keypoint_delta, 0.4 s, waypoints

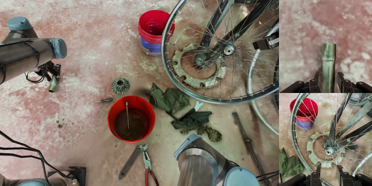R 363 338 321, -2 88 47, 92 -17 36, 34. L -448 742 426, 1 98 -21, -100 0 -5, 40. Camera 765, 2 91 42, 100 -2 0

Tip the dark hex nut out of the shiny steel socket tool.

R500500500496501499504499502 L500501500540501502461501498
